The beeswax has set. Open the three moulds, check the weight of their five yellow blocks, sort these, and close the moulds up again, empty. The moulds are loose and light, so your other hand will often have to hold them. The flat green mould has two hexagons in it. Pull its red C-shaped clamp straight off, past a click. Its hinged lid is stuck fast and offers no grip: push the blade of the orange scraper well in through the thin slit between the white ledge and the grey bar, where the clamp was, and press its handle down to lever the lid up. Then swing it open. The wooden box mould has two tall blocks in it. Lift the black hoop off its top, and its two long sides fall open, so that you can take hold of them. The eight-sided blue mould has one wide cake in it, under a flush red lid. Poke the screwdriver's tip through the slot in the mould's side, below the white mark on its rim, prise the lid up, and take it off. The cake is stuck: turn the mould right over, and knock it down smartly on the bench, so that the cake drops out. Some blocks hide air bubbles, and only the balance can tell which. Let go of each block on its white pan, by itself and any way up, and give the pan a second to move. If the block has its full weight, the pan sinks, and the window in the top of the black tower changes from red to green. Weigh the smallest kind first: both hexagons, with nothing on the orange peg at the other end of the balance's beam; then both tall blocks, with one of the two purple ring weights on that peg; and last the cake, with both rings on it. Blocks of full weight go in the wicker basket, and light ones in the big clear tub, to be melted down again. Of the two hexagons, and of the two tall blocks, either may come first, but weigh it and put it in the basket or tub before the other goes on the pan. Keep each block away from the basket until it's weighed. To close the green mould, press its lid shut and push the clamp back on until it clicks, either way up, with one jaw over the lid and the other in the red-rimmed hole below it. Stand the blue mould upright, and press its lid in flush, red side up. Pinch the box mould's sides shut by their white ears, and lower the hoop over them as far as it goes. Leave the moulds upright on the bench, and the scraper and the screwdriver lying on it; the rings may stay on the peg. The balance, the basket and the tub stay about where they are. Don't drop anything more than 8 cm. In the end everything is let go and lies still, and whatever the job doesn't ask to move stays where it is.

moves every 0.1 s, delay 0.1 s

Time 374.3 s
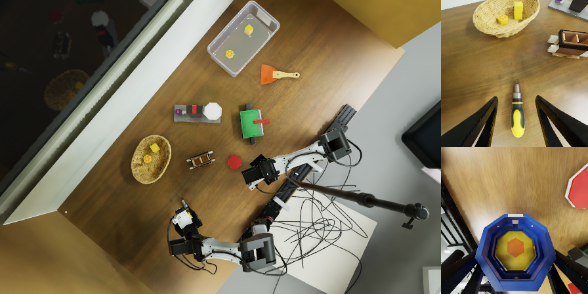C587 R552838236510599497434509574074 L463833192466574558586500551054

R484502496519505490490
R485503497520505489490
R487506500516504492490
R490509503511503496490
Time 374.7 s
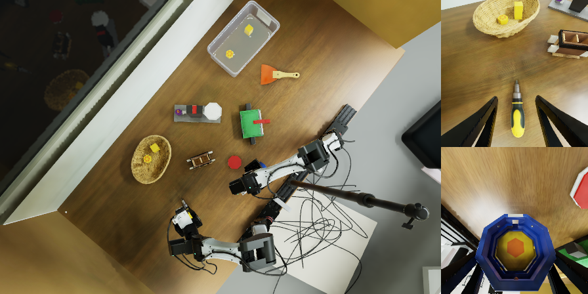C587 R549841234529594516438506578074 L463833192466574558586500551054

R494506505508503498490
R495503505507502499490
R495504506506502498490
R496505506506502498490
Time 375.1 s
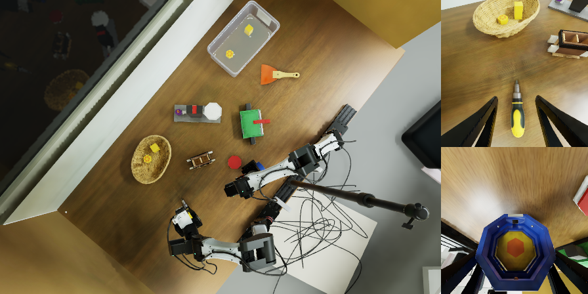C587 R548844234535591522440504580074 L463833192466574558586500551054

R496506507506502497490
R497503506505501498490
R497501505504501500490
R497501505503501501490
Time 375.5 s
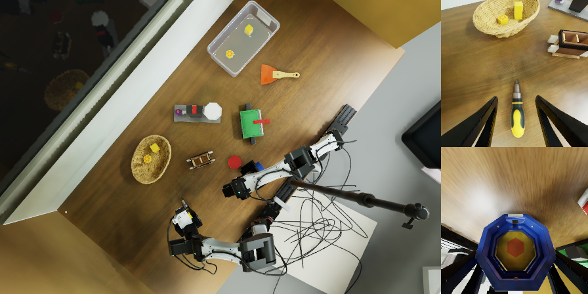C587 R547846234539589524441504580074 L463833192466574558586500551054

R497501505503501501490
R497501505503500501490
R497501505503500501490
R498501505503500501490
R498501505
R498501504
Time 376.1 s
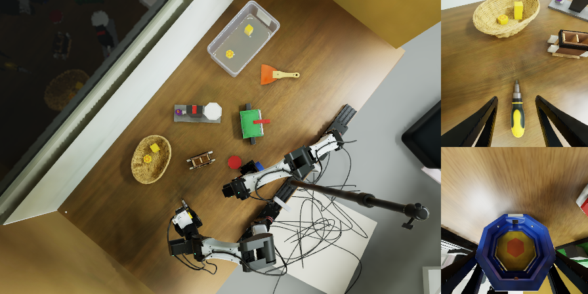C587 R547846235538589526441502581074 L463833192466574558586500551054

R499500503
R499500502
R500500501500500500519
R500500501500500500519
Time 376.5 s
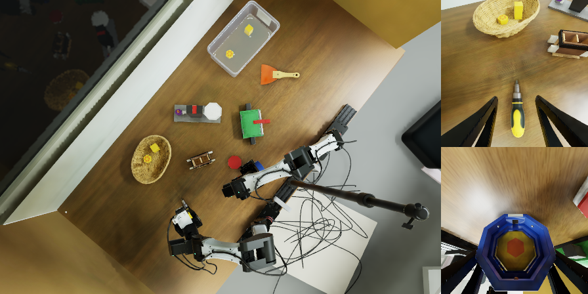C587 R547846235538589527441501581075 L463833192466574558586500551054

R500500500500500500516
R501500498
R501500497
R501500497
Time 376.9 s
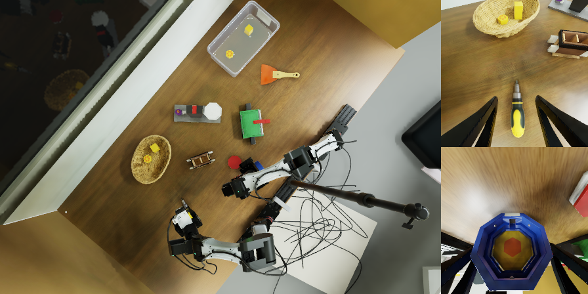C587 R546846236538588528441500581092 L463833192466574558586500551054

R499498502494502506500
R497496506489503513500
R501491508486503517500
R501480504484502520500
R502480500484499521500
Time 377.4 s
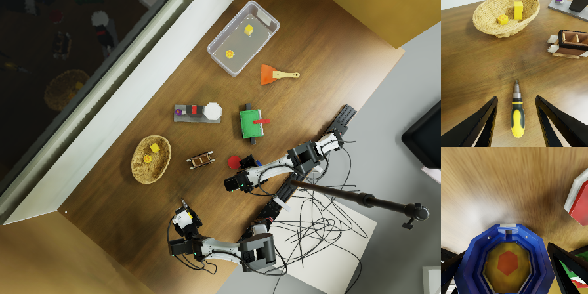C587 R545849238526595518444499583092 L463833192466574558586500551054

R504485498484498520500
R506490499484498519500
R506491499484498519500
R507491498485498519500
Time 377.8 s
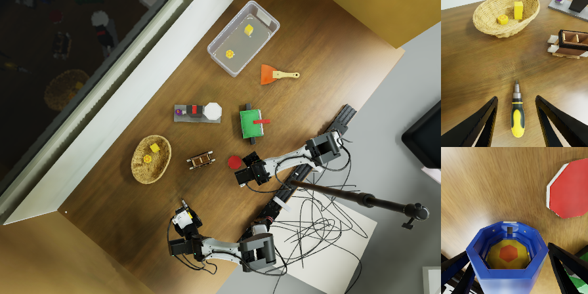C587 R544847239503600504444498583092 L463833192466574558586500551054

R507491498485497519500
R507491498485497520500
R507492498485497520500
R508492497485497519500
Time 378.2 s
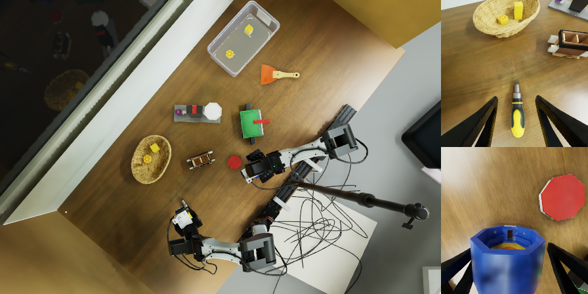C587 R544847239475596486445498583092 L463833192466574558586500551054

R508493497485497518500
R508494497485497518500
R509495497485496519500
R510497497486496518500
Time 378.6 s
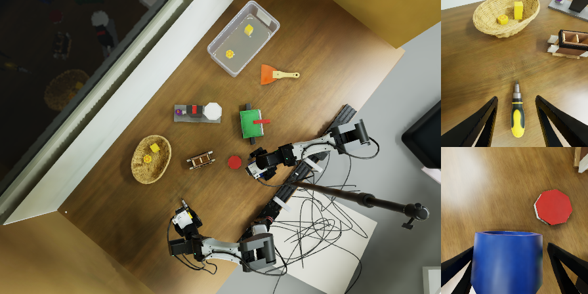C587 R544846239453584472445498584092 L463833192466574558586500551054

R512500498486497516500
R513503498487497515500
R513506498487497513500
R514509498491497506500
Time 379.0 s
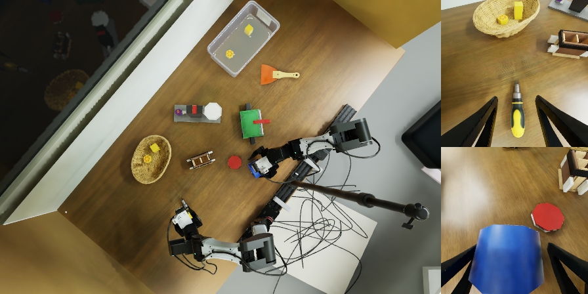C587 R544845239435564460445496583092 L463833192466574558586500551054

R514510495492497503500
R509501491492496507500
R507499490491496508500
R509502491492496505500
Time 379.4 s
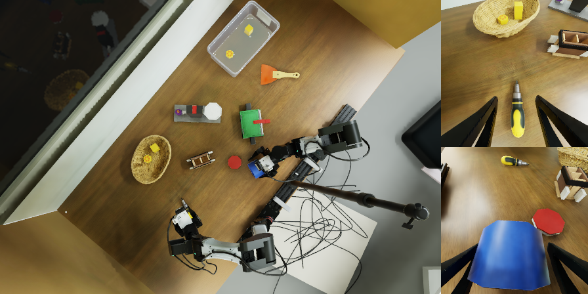C587 R544846238429554455444496583092 L463833192466574558586500551054

R510503493495496502500
R510502494496497500500
R509500495497497499500
R509500496498497499500
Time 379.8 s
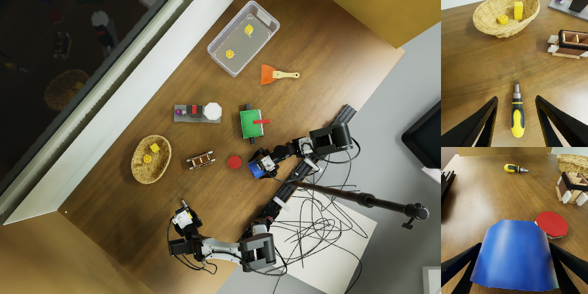C587 R544846237427548451443497582092 L463833192466574558586500551054

R508500496498497499500
R508500497498498499500
R506499497
R503498498
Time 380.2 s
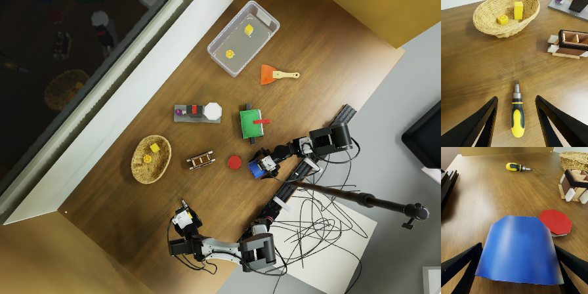C587 R546847237428548450442499582092 L463833192466574558586500551054

R501497499
R500497499
R500497500
R499497500
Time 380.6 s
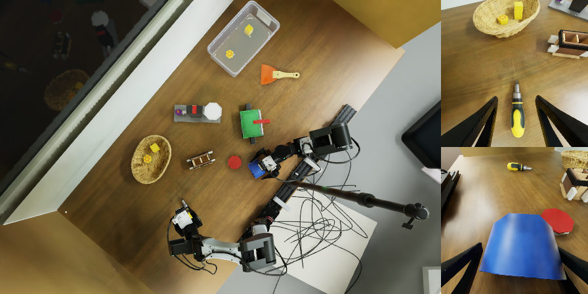C587 R547847236429548449442500581092 L463833192466574558586500551054

R499497500
R499497500
R499497500
R499498500
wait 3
R499500501501500500460
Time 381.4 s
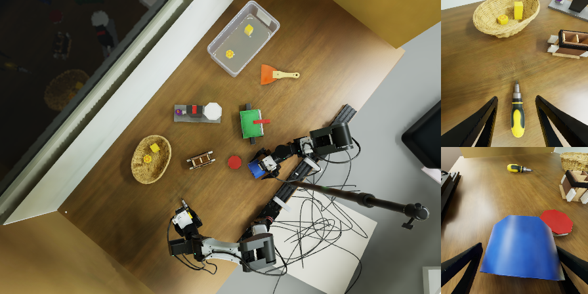C587 R547846236428547449442500581092 L463833192466574558586500551054

R500500500501500500460
R500500500500500500460
R499500500500500500460
R500500500501500500460
